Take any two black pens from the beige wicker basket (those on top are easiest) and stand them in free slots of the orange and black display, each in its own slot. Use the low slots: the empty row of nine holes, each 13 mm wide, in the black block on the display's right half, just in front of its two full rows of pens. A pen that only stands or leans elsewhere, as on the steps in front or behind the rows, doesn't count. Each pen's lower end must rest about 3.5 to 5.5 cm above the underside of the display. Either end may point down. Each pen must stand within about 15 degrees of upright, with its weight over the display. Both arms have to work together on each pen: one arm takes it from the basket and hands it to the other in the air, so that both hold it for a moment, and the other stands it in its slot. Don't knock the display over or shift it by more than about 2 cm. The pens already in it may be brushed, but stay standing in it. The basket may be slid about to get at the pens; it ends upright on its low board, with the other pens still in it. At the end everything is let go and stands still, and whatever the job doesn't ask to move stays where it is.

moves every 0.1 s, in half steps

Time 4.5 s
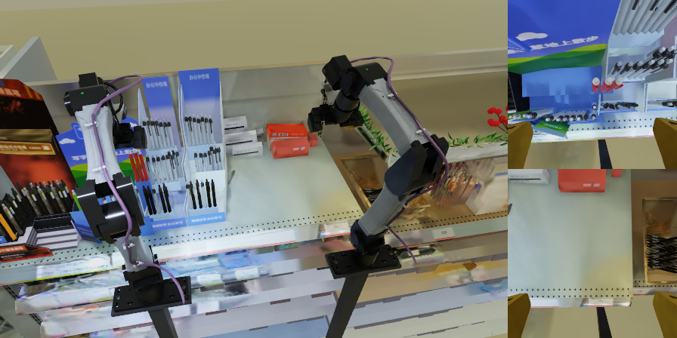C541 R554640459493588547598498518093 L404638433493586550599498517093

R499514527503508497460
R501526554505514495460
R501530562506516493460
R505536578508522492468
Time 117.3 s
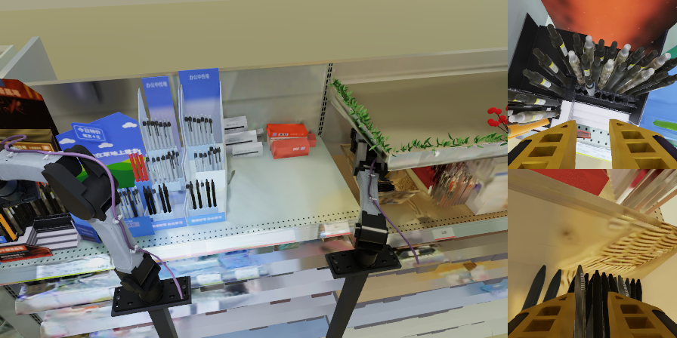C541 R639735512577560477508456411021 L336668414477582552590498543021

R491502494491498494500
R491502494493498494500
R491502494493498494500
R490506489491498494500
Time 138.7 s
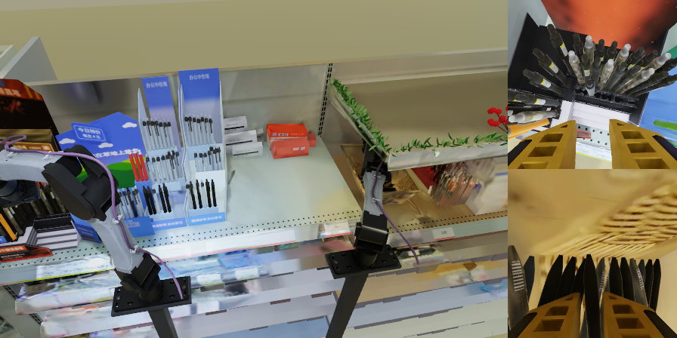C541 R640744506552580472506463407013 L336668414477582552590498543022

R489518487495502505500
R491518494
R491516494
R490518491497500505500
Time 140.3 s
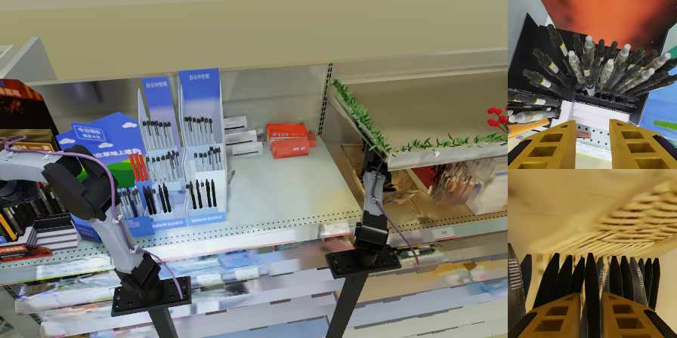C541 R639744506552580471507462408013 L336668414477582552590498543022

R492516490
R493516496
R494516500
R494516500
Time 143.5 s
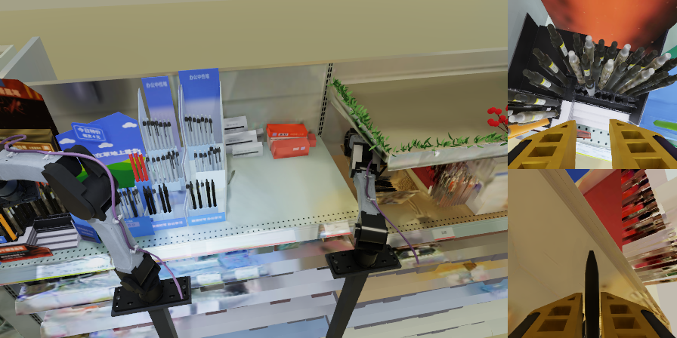C541 R643732527594535495527421446009 L336668414477582552590498543022

R488440563519490474500
R484432572528490472500
R483426566529492474500
R485438550526496480500
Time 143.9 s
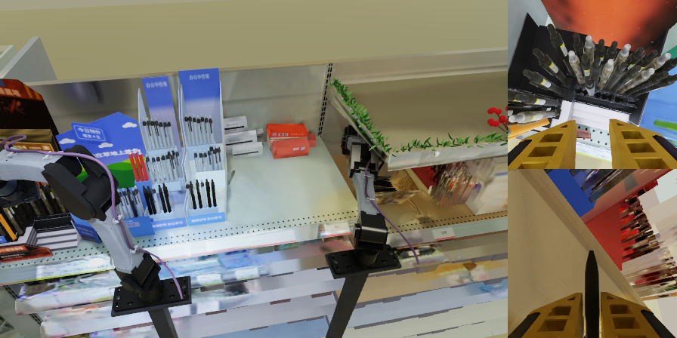C541 R643729534596528503525420445009 L336668414477582552590498543022

R488450530520500485500
R491458518518502488500
R492460515518502488500
R492462515517502490500
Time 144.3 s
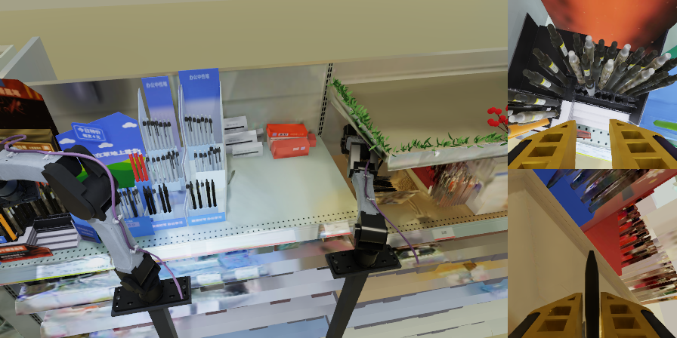C541 R642729536596526505524421444009 L336668414477582552590498543022

R491462512515502489500
R492448516519504490500
R492450516519504490500
R492450515519504490500
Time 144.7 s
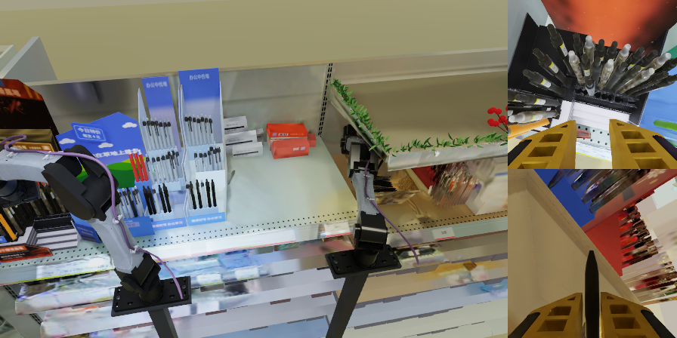C541 R642728537597525505524421443010 L336668414477582552590498543022

R491458510515504491500
R490466508513504491500
R492466508513504491500
R492466508513504491500
R492466508513504491500
R490466508513504491500
R492466508513504491500
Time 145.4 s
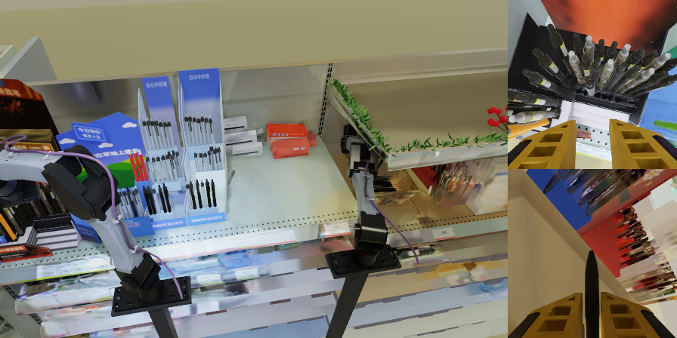C541 R642727537597524505522421443010 L336668414477582552590498543022

R492470508512502493500
R491472510512502495500
R489472510512502495500
R489472510512502495500
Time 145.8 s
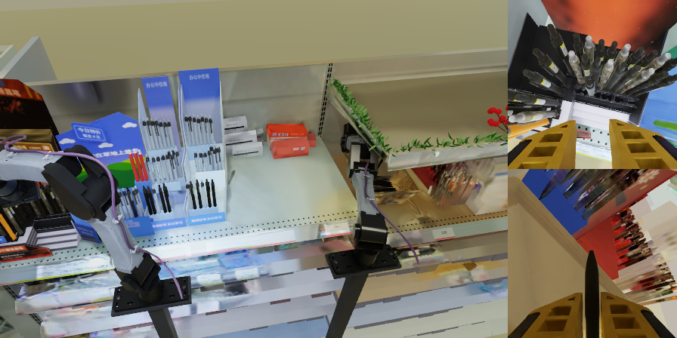C541 R642725537597523505522422441010 L336668414477582552590498543022

R490480506510502494500
R489486503507500496500
R491486504507500496500
R490484506509500496500
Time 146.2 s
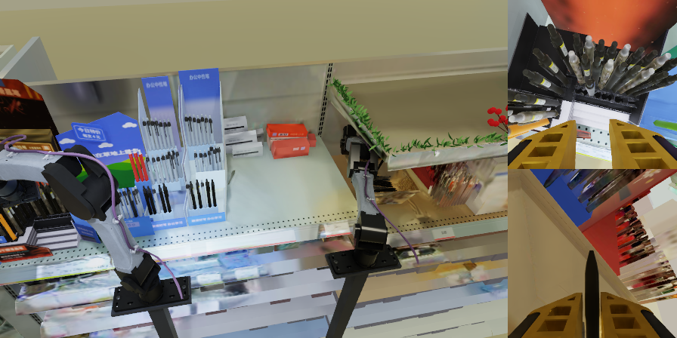C541 R642728536597524504522420444010 L336668414477582552590498543022

R490462514514500495500
R492458516516500494500
R492458516516500496500
R494444530525500492500
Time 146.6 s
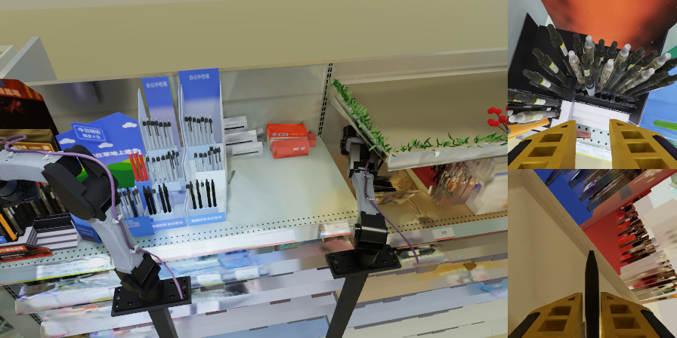C541 R642728536597524504522421443010 L336668414477582552590498543022

R497430543534498488500
R499418551541498486500
R501414554545496485500
R497410551546498483500
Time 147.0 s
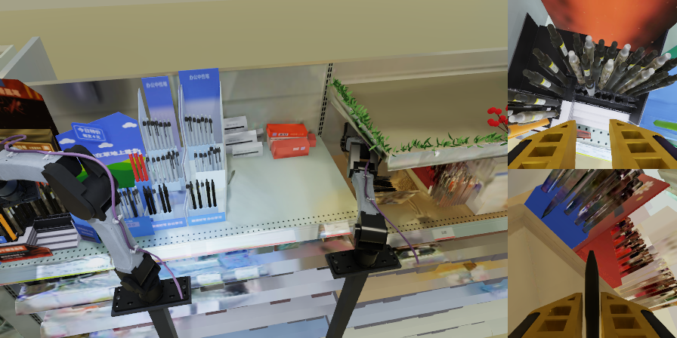C541 R643723541598519509520426435010 L336668414477582552590498543022

R496410547546498483500
R491408541546498483500
R486408538546496483500
R477408531546496483500
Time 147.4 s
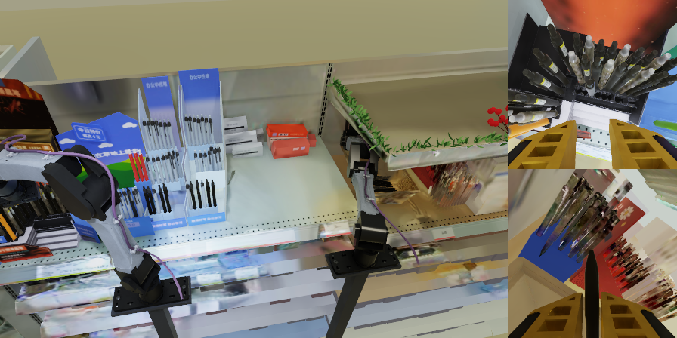C541 R643714546599511513517436425009 L336668414477582552590498543022

R471408526546496483500
R464408520547496485500
R460400519551496486500
R455402513551494488500
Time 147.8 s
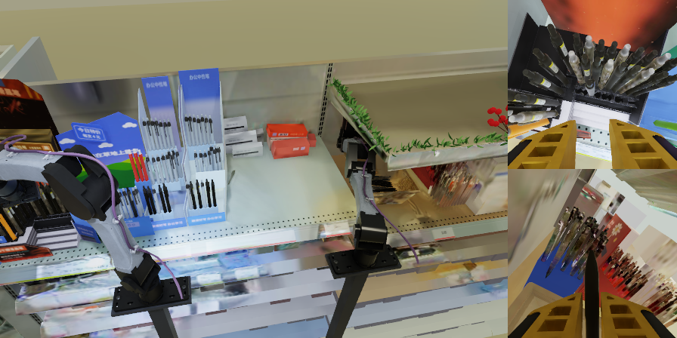C541 R640707549599502516514446417009 L336668414477582552590498543022

R450404510550492490500
R445414506545492493500
R438408507547490494500
R432394507551488495500
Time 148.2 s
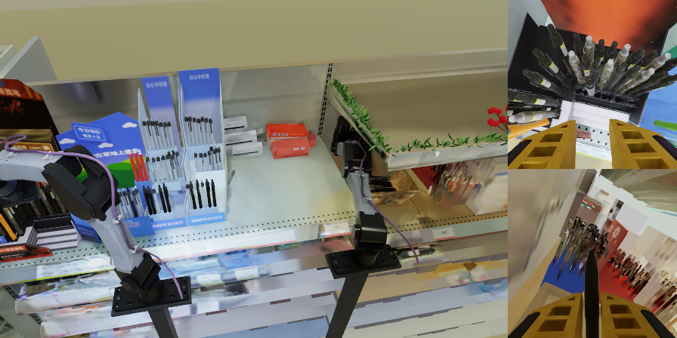C541 R632706550598498519516455412009 L336668414477582552590498543022

R426390506555488496500
R421388500556486498500
R420390496558486498500
R432404493546488499500
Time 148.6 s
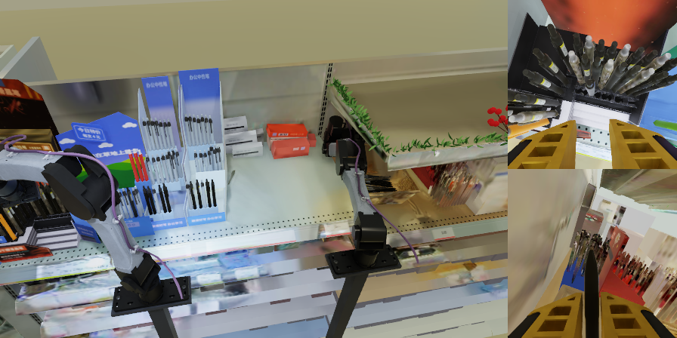C541 R621701550597493524521468407009 L336668414477582552590498543022

R442416491537490501500
R462432488520492501500
R474438489512494501500
R482440491506496500500
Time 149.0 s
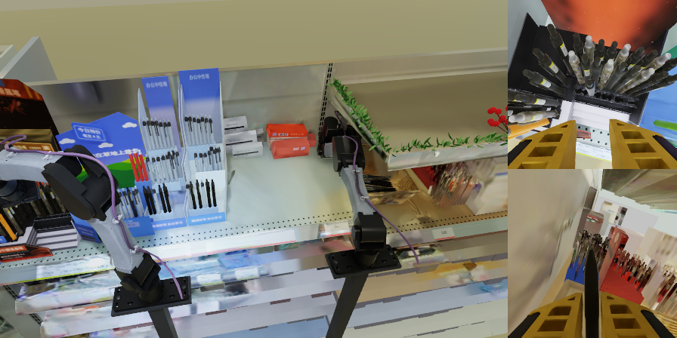C541 R616701548597494525522468408009 L336668414477582552590498543022

R485444494504496501500
R483450494500494500500
R484456492498494500500
R486448490498494500500
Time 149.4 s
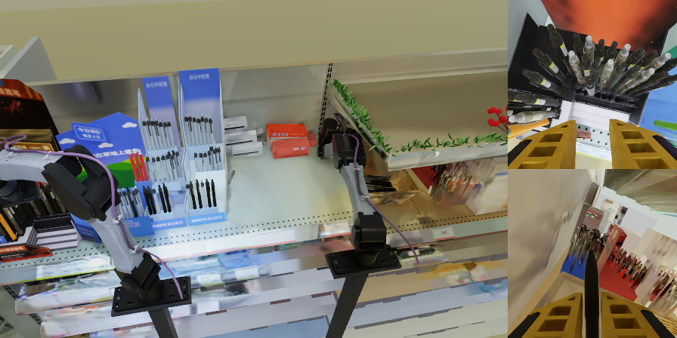C541 R615703545596496526522461411009 L336668414477582552590498543022

R488446489500496500500
R489452485498496501500
R488456481500496502500
R488456476501494502500
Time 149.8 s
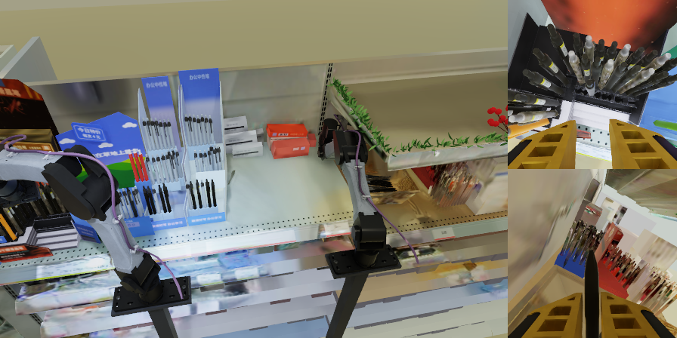C541 R615703542596498526522453414009 L336668414477582552590498543022

R488454476507494504500
R488450476513494505500
R487448478517494504500
R485446478523494506500
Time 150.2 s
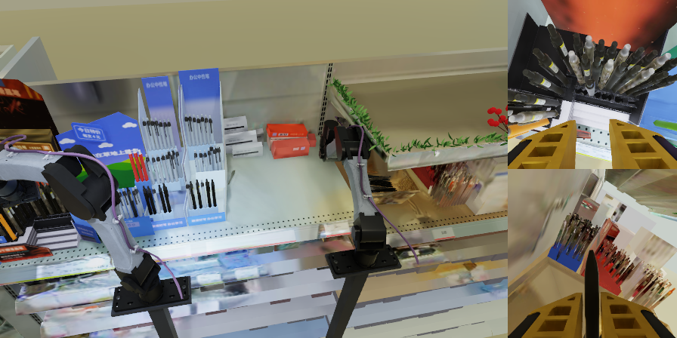C541 R616703537596500526523451416009 L336668414477582552590498543022

R485446478529494507500
R485446486529494507500
R486442488537494509500
R488444491541494510500
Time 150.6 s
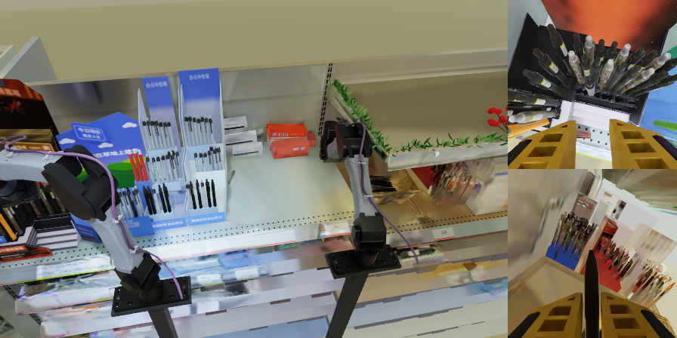C541 R615702533596500526524457413009 L336668414477582552590498543022

R488448491537494509500
R489448493545494510500
R492448492555496512500
R491446494566496515500
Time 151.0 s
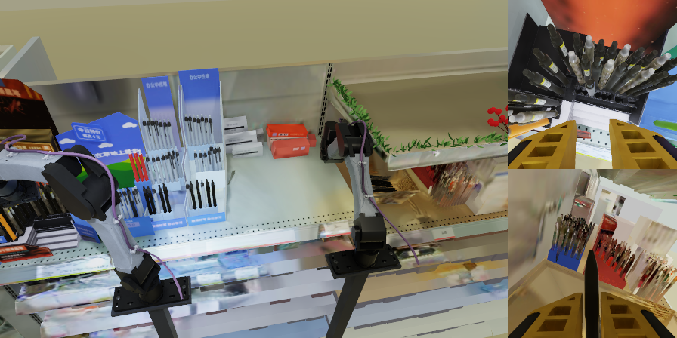C541 R616703531596501526525468409009 L336668414477582552590498543022

R491440494574496517500
R491434496580496518500
R491434496582496519500
R490438498569496514500
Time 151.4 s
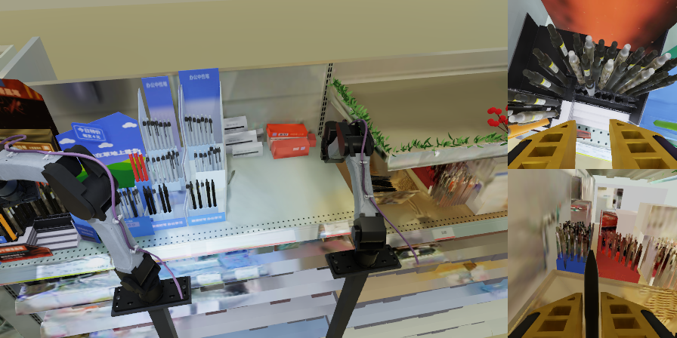C541 R616701530597501526526491404009 L336668414477582552590498543022

R492444500551496509500
R492448500538496506500
R490452499528496503500
R490452499524496504500
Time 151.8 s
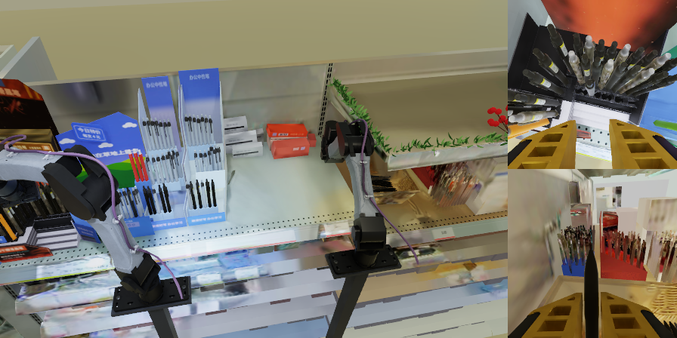C541 R616700530597500526526504404009 L336668414477582552590498543022

R490454499524496504500
R490454499522496504500
R492454500518496503500
R492454500518496503500
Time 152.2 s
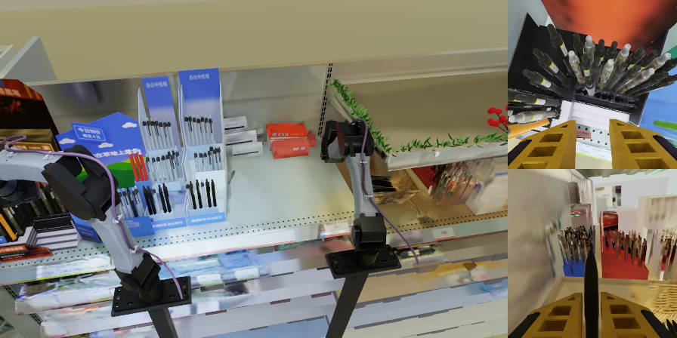C541 R616700530597500526526507404009 L336668414477582552590498543022

R490454499516496502500
R490454499516496502500
R492454500516496502500
R492454500516496502500
R490454499516496502500
R490454499516496502500
R490454499516496502500
R490454499516496502500
R490454499514496502500
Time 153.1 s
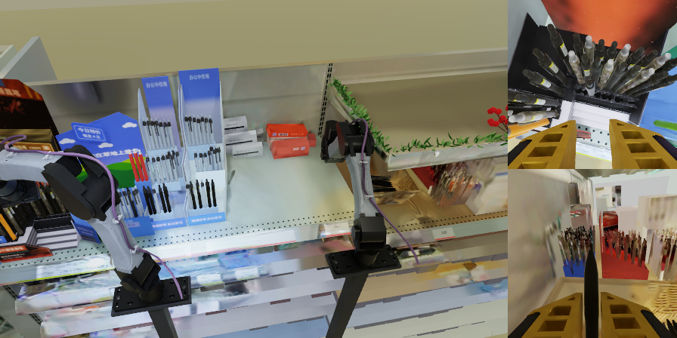C541 R616699530597500526526508404009 L336668414477582552590498543022

R491456502514496502500
R493468502512496501500
R495484503508496500500
R496490501506496500500
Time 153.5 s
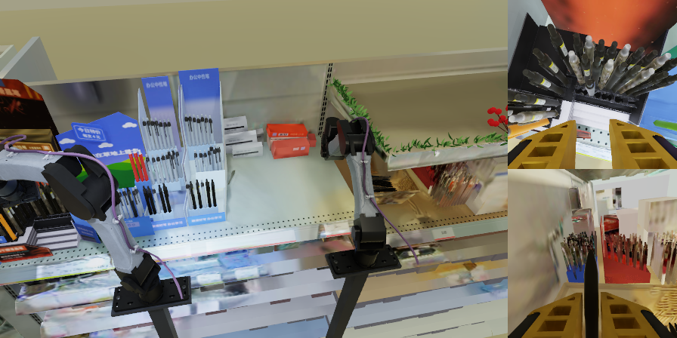C541 R615695530596500526526511404010 L336668414477582552590498543022

R496490501508496500500
R496490501506496500500
R495490503506496500500
R495490503506496500500
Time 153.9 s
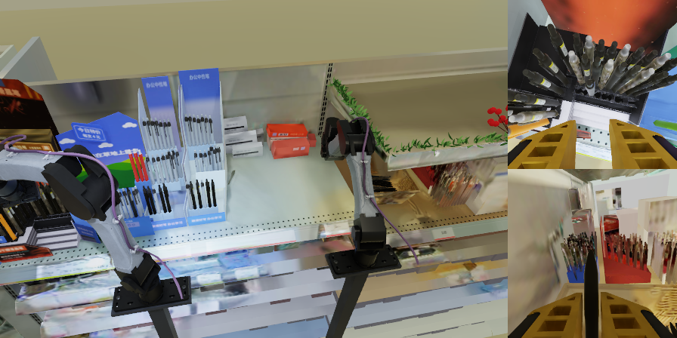C541 R615695530596499526526512404010 L336668414477582552590498543022

R495490503506496500500
R495490503
R495492503
R495492503
